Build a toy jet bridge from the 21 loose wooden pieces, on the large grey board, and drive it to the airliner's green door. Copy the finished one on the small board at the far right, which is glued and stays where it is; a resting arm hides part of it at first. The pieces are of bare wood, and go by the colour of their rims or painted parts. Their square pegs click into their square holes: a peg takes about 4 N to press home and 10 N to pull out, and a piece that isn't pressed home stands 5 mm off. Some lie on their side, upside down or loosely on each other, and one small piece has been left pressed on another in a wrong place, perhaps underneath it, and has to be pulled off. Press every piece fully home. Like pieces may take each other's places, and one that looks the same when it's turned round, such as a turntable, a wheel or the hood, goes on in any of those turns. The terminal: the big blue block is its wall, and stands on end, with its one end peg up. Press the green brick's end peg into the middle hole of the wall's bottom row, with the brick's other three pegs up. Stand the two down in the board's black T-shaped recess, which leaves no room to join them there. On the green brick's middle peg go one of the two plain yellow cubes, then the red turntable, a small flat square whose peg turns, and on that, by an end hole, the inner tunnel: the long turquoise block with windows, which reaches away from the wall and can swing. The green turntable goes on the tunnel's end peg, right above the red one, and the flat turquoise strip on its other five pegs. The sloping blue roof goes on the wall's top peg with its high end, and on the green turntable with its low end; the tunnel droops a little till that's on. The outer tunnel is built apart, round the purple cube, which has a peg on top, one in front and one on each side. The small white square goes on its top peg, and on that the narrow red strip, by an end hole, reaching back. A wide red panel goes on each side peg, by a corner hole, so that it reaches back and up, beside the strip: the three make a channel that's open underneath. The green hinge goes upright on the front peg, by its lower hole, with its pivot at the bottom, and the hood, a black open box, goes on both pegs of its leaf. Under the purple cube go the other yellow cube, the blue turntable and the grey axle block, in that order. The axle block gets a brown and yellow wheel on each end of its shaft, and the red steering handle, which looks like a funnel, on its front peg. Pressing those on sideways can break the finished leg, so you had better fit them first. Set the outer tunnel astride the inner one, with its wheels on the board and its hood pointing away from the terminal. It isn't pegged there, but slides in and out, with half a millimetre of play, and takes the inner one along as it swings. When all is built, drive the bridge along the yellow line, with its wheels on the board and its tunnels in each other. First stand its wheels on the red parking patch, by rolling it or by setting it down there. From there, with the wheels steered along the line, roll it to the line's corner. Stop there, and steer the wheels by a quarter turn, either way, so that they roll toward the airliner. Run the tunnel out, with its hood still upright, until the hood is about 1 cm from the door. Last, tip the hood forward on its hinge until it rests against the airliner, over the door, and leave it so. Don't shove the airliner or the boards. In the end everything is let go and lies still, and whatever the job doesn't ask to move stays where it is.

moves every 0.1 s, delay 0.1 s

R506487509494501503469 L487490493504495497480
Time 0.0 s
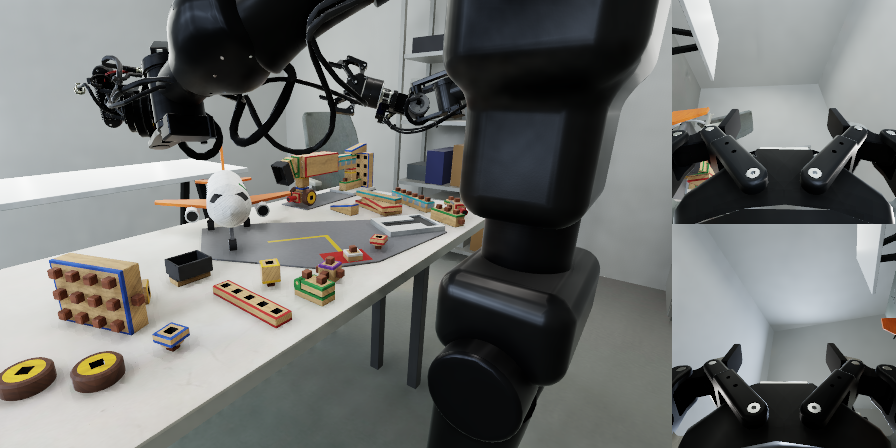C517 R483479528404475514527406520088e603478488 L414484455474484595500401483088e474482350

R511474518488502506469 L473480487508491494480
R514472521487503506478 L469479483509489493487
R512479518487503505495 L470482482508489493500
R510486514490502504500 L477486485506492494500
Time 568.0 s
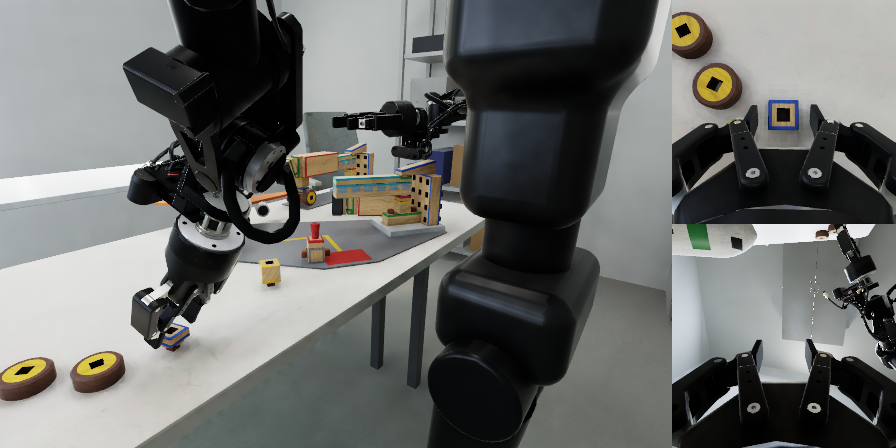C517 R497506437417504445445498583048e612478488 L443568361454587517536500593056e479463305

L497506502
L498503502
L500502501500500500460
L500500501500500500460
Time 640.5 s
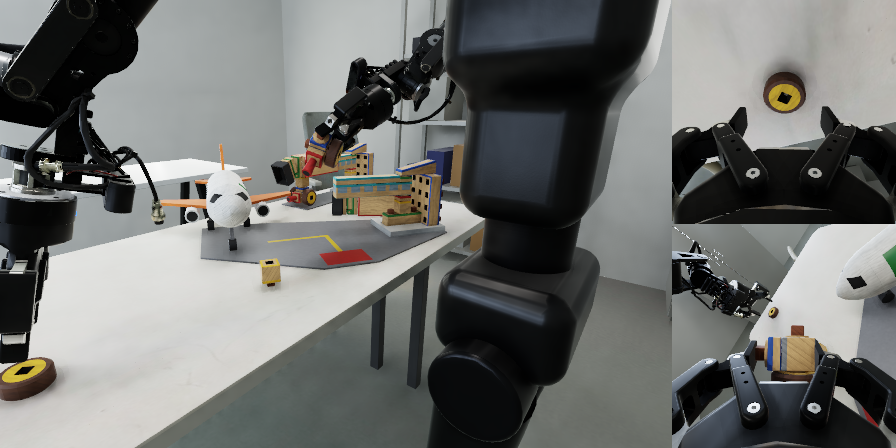C517 R485516423429545446516436425059e576444486 L414563341476596489554504416077e467452354

R501498504516491507490
R501499504516491507490
R502498503516490507490
R502499504516490507490
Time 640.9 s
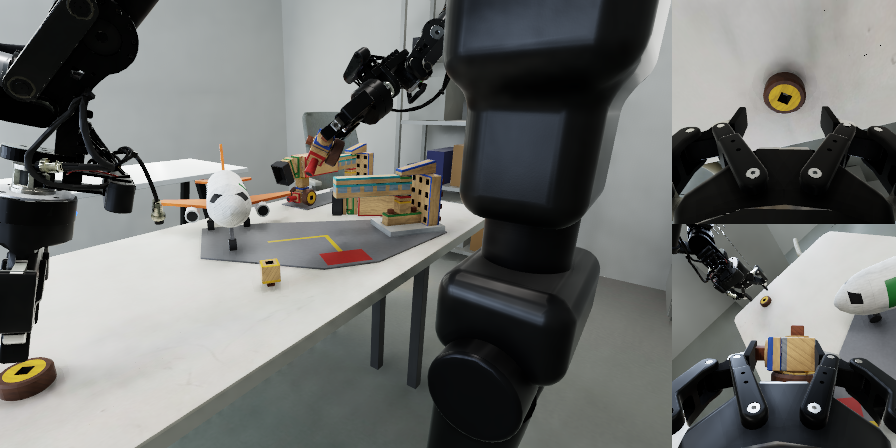C517 R486516424432551447532456416059e575438484 L414563341476596489553504416077e467452354

R502498505516491507490
R502499505516491507490
R501498505516490507490
R501499506517491506490
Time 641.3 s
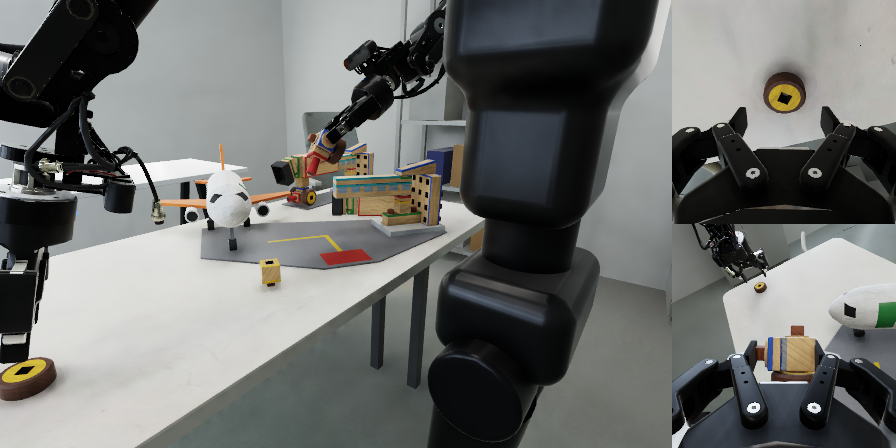C517 R487516426435557450548480414059e574433482 L414563341476596489553504416077e467452354

R500498506517491507490
R501498505516491507490e500488495
R501498507516491507490
R500497507516492506490
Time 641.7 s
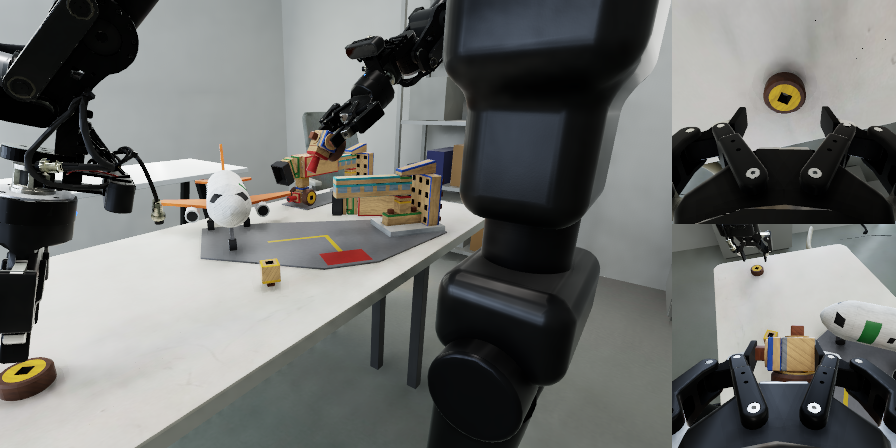C517 R488516428435562456559505420059e573427479 L414563341476596489553504416077e467452354

R499497508517492507490
R500497507517491507490
R500497508517491507490
R499496508517492507490
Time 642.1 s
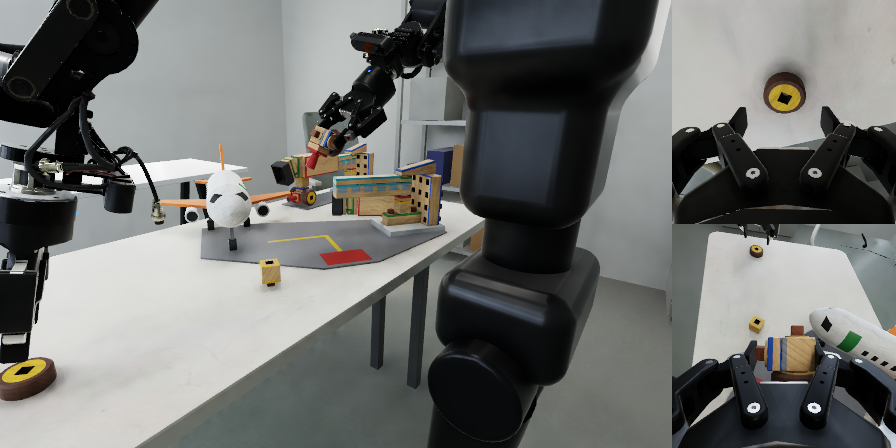C517 R488515432434566464567530432059e572422475 L414563341476596489553504416077e467452354

R500496508517492506490
R499496507516492506490
R498496507514493506490
R499497505510495504490
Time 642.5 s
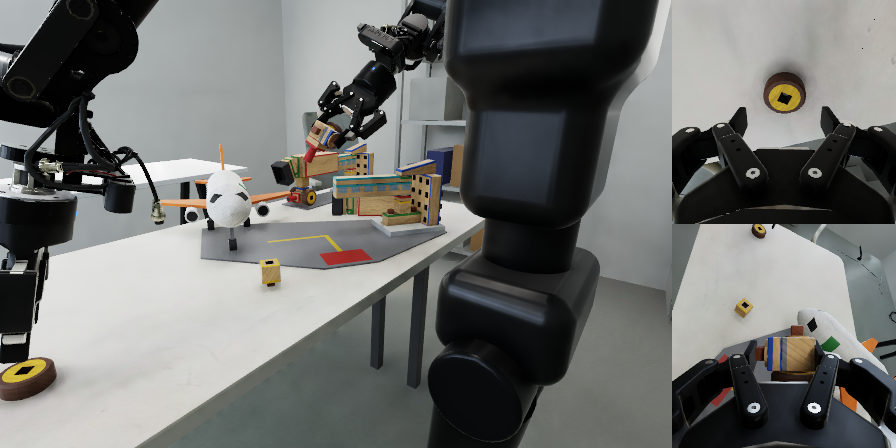C517 R488514435432567472570550449059e571417471 L414563341476596489553504416077e467452354

R499496506511495504490
R499496507513494505490
R499496505511495505490e501495497
R499498502505498503490e502499500
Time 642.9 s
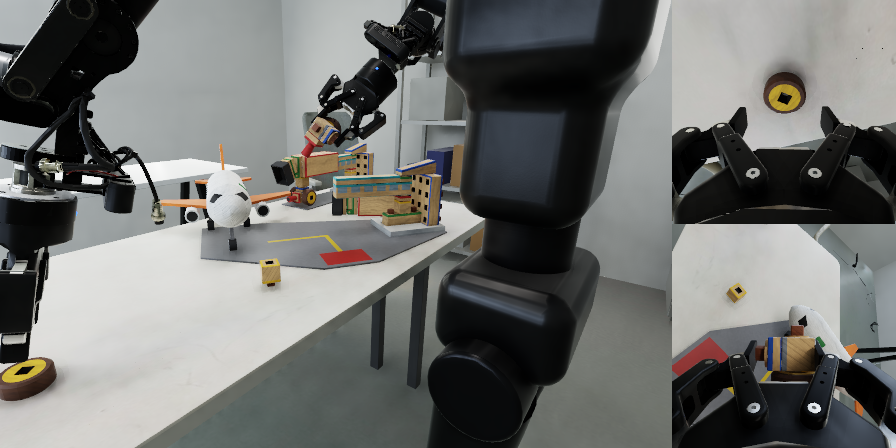C517 R488513437430567478570561462059e571415469 L414563341476596489553504416077e467452354

R499497500
R499498500
R499498500
R499498500
R499498500
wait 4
L499509499
L498516499
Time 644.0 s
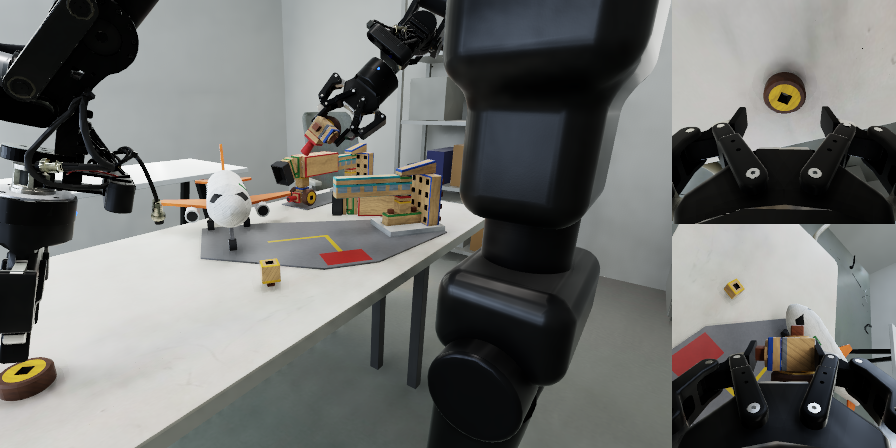C517 R488513437429567478570561462059e571415469 L414564341475596489553504416077e467454354

L500516498
L500513498
L499512499
L499510499
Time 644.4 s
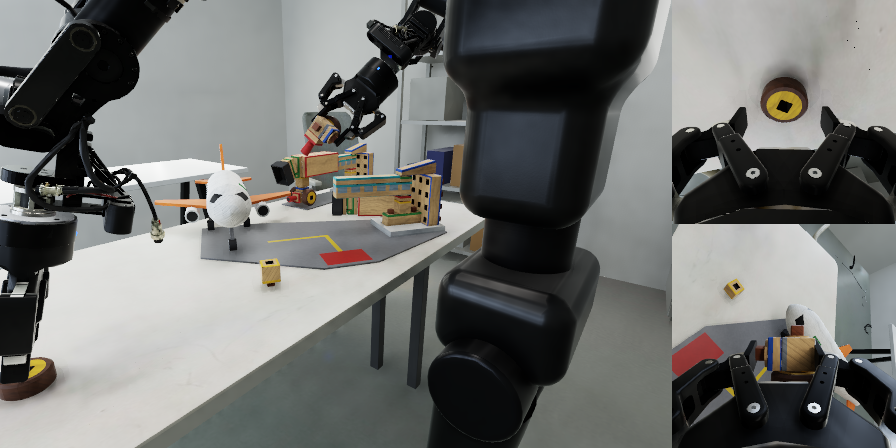C517 R488513437429567478570561462059e571415469 L413569341476596489553504416077e467460353

L500509499
L500506500
L500506500
L499506500
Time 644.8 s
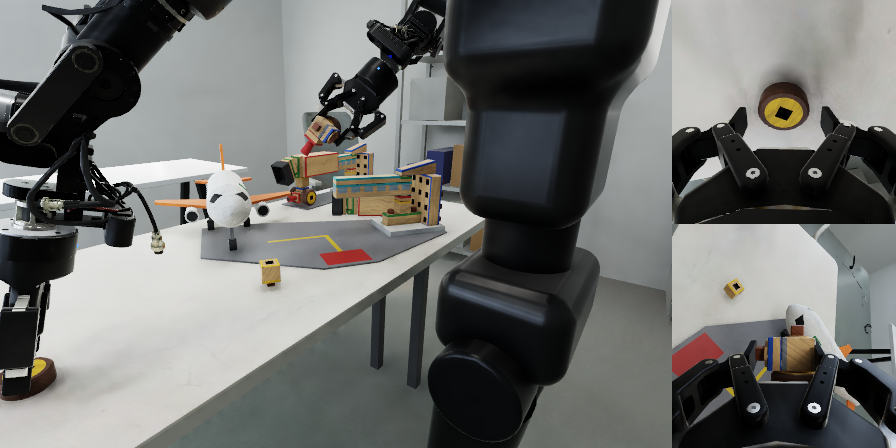C517 R488513437429567478570561462059e571415469 L413572341476596489553504416077e468464353

L500507499
L500505500
L500502500499500500460
L500500501499500500460
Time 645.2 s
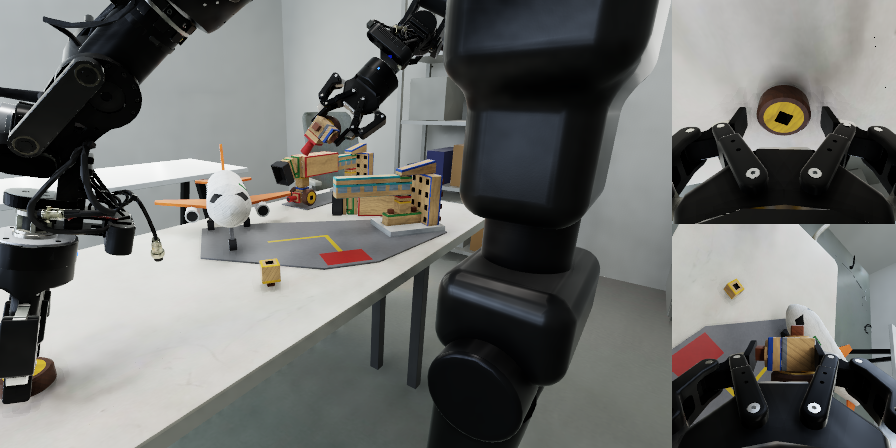C517 R488513437429567478570561462059e571415469 L413574340476596489553503415066e468466352

L500500501500500500460
L499500500500500501460
L499500500500500501460
L499499500500500500460
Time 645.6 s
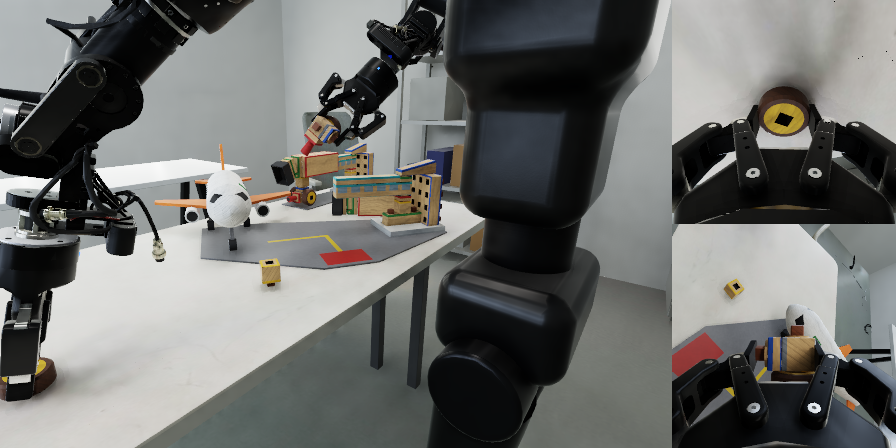C517 R488513437429567478570561462059e571415469 L413574340476596488553503415052e468466353

hold
hold
hold
hold
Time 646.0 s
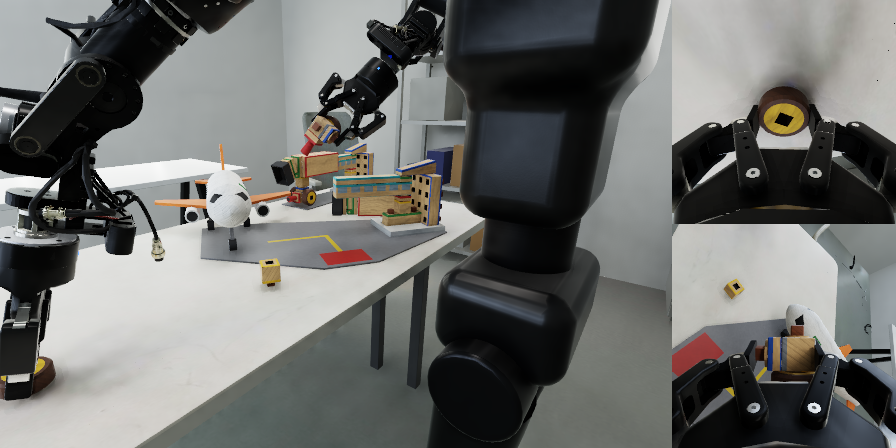C517 R488513437429567478570561462059e571415469 L413574341476596488553503415052e468464353

R499499498 L503486502501499500490
R498498496 L505471505502498500490
R498498496 L500470506
R499500497 L507479515506495499490
L517486522509492497490
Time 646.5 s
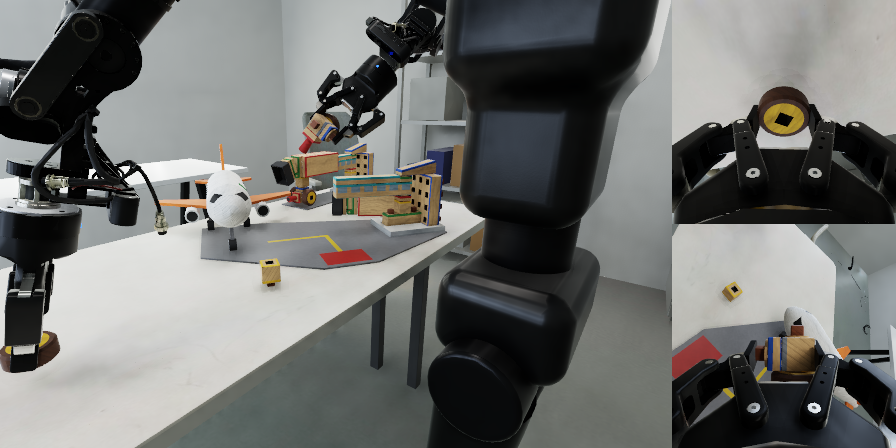C517 R487511436429566478569562462059e571415469 L416565344477597491556506418052e467454354

L517488524510492497490
L517488525509492497490
L519488527510492497490
L520488529510492497490
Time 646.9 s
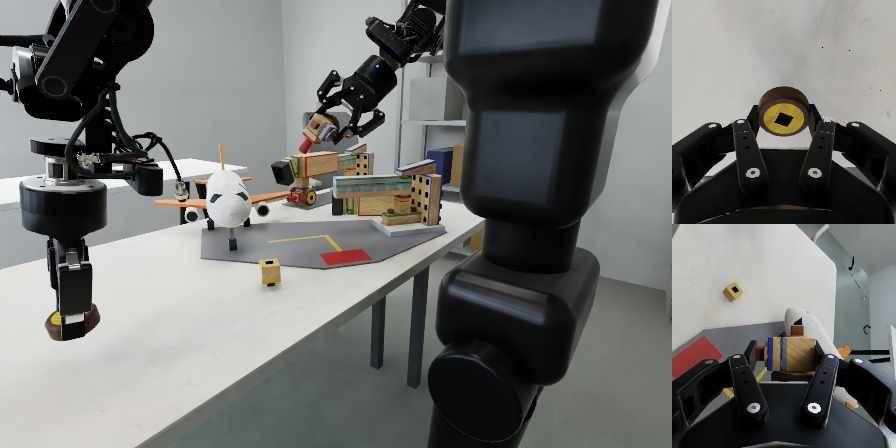C517 R487512436429567478569561462059e571415468 L425561355483598502566513426052e467445353

L519487528509493496490
L519486529510494496490
L519486529510493496490
L512490518506495497490
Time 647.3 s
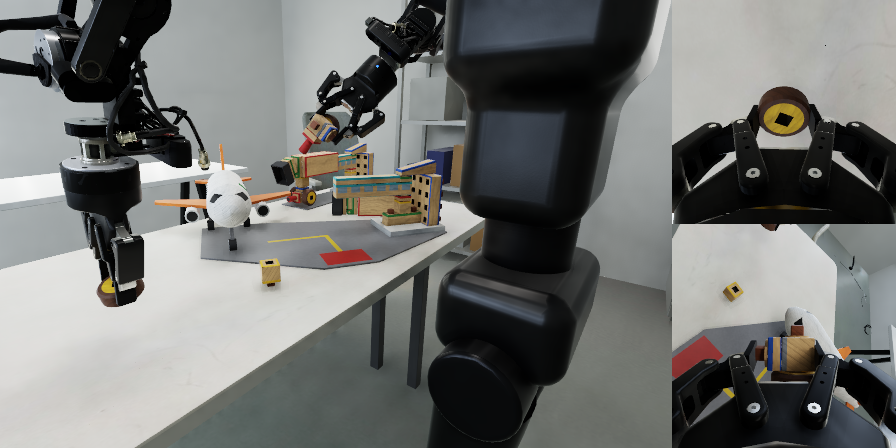C517 R487512436429567478569561462059e571415468 L434556367489598515575518436052e468438352

L512489519506497497490
L516487523508496497490
L519485529509495496490
L512490519506496497490
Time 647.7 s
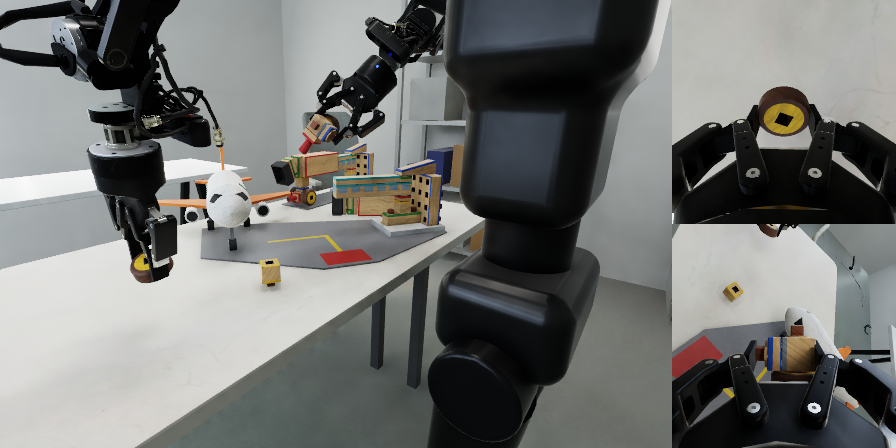C517 R487512436429567478569561462059e571415468 L440552376492597523579520442052e469434350

L512489519506497497490
L516486523507497496490
L518483529508497496490
L511488518505498498490e502493491
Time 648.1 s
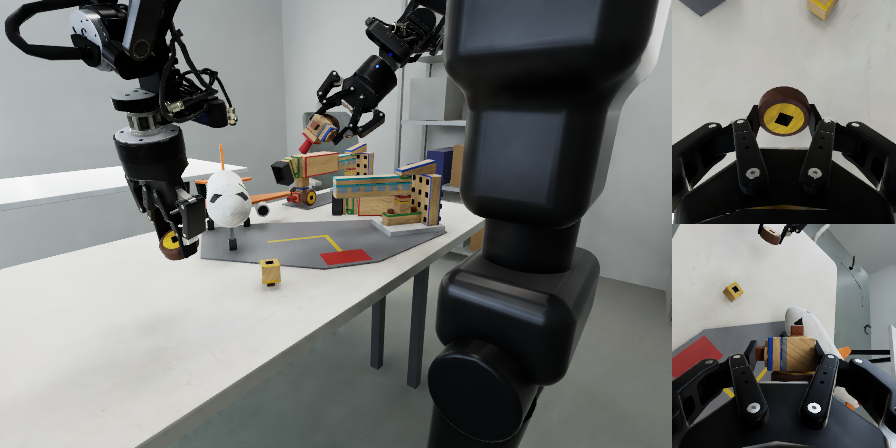C517 R487512436429567478569561462059e571415468 L446546385496595531582521447052e470430348

L512488518506499497490e501494490
L516485523507498496490
L519481528508498496490
L512487518506499497490
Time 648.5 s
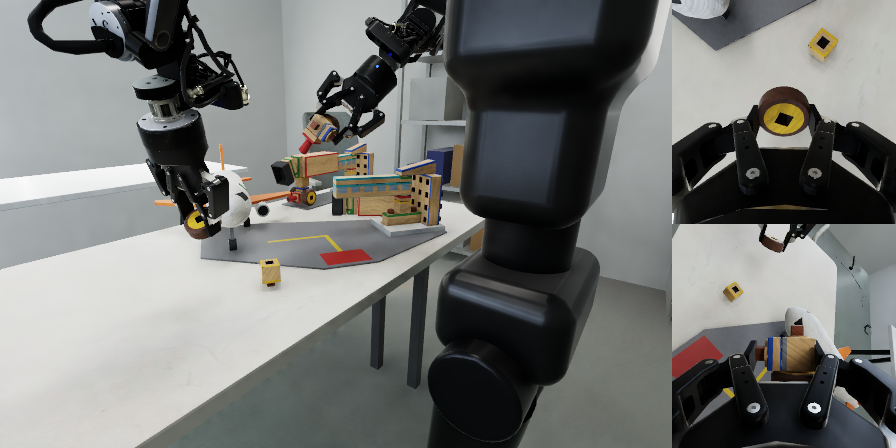C517 R487512436429567478569561462059e571415468 L453540394501591540585521451052e471427346

L511487517506499497490
L516484522506499496490
L519480527508499496490
L512486517505499498490
